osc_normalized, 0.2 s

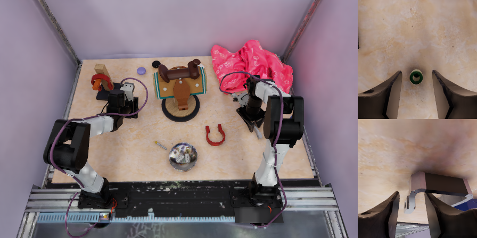R 313 -346 18, -8 -5 -100, 50 -86 0, 40. L 409 222 39, 77 -15 -62, -20 -98 0, 44. Camera -161 -26 951, 49 2 -87, 0 -100 -3

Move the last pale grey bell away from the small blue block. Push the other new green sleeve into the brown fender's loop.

[0.000, -0.002, -0.002, -0.002, -0.002, -0.004, 0.23, 0.000, 0.000, 0.000, 0.000, 0.000, 0.000, 0.11]
